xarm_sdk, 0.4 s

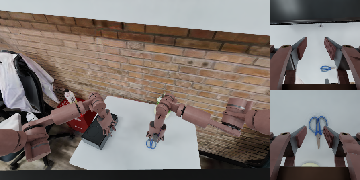R 381 -124 80, 1 0 -100, 28 96 0, 42. L 433 153 85, -8 -15 -99, 91 -41 -1, 42. Base. Camera 58 1 839, 72 0 -69, -1 -100 0
right.set_servo_cartesian([380.6, -124.4, 80.2, 180.0, 0.5, 164.0])
right.set_gripper_position(435)
left.set_servo_cartesian([433.0, 152.6, 84.8, -179.6, 9.6, 65.6])
left.set_gripper_position(441)
base.move(0.0, 0.0, 0.0)

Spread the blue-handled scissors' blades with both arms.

right.set_servo_cartesian([380.5, -124.5, 80.0, 180.0, 0.5, 164.0])
right.set_gripper_position(453)
left.set_servo_cartesian([433.0, 152.5, 84.9, -179.6, 9.7, 65.5])
left.set_gripper_position(444)
base.move(2.3, 8.0, -2.2)
